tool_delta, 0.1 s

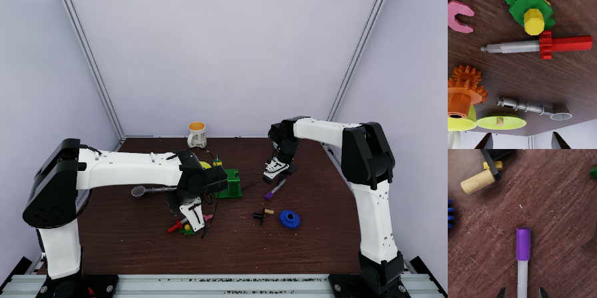R 207 589 516, -19 96 -20, -71 0 70, 25. L -138 551 392, -31 87 39, -81 -2 -59, 46. Camera 665, 0 63 77, 100 -1 0

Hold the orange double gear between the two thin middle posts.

R500501503500501500499 L498492501502500502499
